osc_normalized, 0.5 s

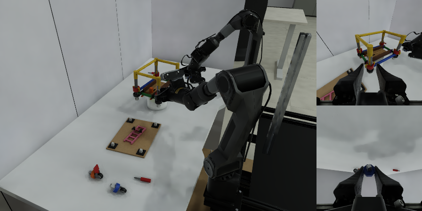R 301 -325 53, 34 -51 -79, 83 56 0, 27. L 291 61 162, 75 -57 -34, -61 -79 0, 34. Camera -31 842 643, 34 -77 -55, -91 -41 0

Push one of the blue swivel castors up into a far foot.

[0.011, 0.005, 0.013, 0.009, -0.008, -0.004, 0.65, -0.001, -0.003, 0.014, 0.013, -0.013, -0.006, 0.30]
